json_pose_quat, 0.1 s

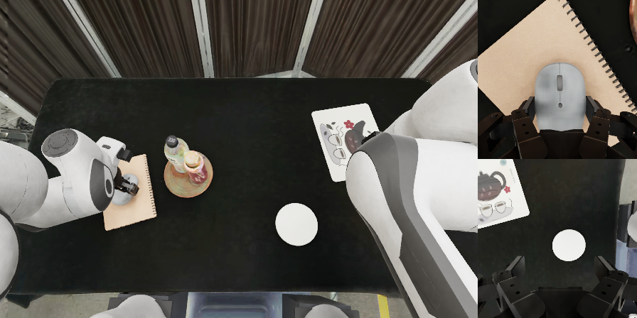R 326 -256 303, -2 3 -100, -100 3 2, 85. L 361 353 31, 0 1 -100, -30 -95 -1, 59. Camera 147 -12 854, 37 2 -93, 5 -100 0
{"right": {"position": [0.326, -0.256, 0.303], "rotation": [0.003, -0.697, 0.716, 0.016], "gripper": 0.085}, "left": {"position": [0.361, 0.353, 0.031], "rotation": [0.003, -0.989, 0.150, 0.003], "gripper": 0.059}}

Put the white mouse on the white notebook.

{"left": {"position": [0.361, 0.353, 0.030], "rotation": [0.003, -0.989, 0.150, 0.001], "gripper": 0.019}}
